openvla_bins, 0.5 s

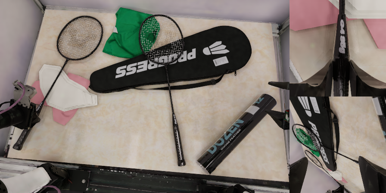R 400 5 576, -7 -33 94, 9 94 33, 86. L -446 84 752, 18 -16 97, 94 33 -12, 26. Camera 776, -1 -26 -97

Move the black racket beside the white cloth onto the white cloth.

128 128 127 129 129 127 255 128 130 134 128 127 128 0
